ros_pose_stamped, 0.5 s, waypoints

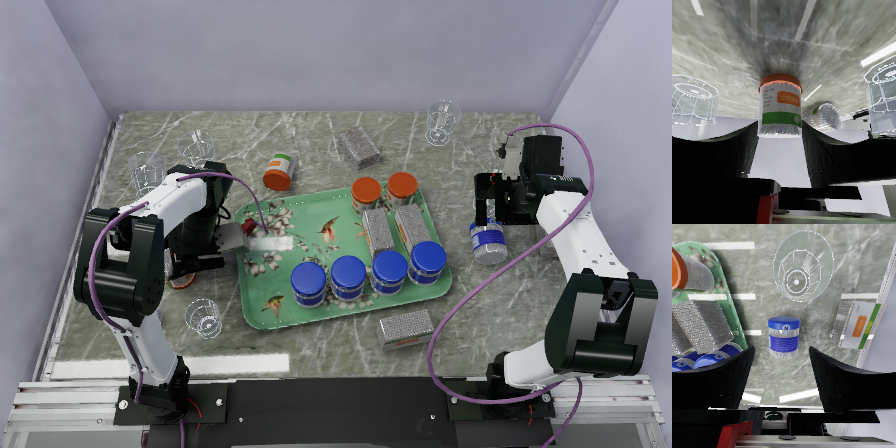R 337 -336 122, 52 2 -85, 2 -100 0, 86. L 268 335 62, -11 33 -94, -95 -30 1, 60. Camera -180 23 962, 51 -2 -86, -2 -100 2
right_pose: {position: {x: 0.3369, y: -0.3362, z: 0.1221}, orientation: {x: -0.962, y: -0.010, z: -0.272, w: 0.005}}
right_gripper: {position: 0.0857}
left_pose: {position: {x: 0.2676, y: 0.3346, z: 0.0621}, orientation: {x: -0.794, y: 0.582, z: 0.145, w: 0.100}}
left_gripper: {position: 0.0597}

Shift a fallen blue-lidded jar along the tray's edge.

right_pose: {position: {x: 0.3337, y: -0.3396, z: 0.0856}, orientation: {x: -0.964, y: -0.003, z: -0.268, w: 0.004}}
right_gripper: {position: 0.0864}
left_pose: {position: {x: 0.2718, y: 0.3277, z: 0.1063}, orientation: {x: -0.805, y: 0.580, z: 0.100, w: 0.071}}
left_gripper: {position: 0.0188}
